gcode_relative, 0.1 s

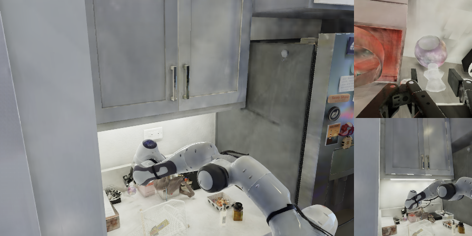R 904 124 63, 53 5 -85, -9 100 0, 48. Camera -325 714 851, 77 -56 -30, -59 -81 0

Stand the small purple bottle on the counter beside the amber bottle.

G91 G1 X0.0 Y0.0 Z0.0 A0.0 B0.0 C0.0 S43.4
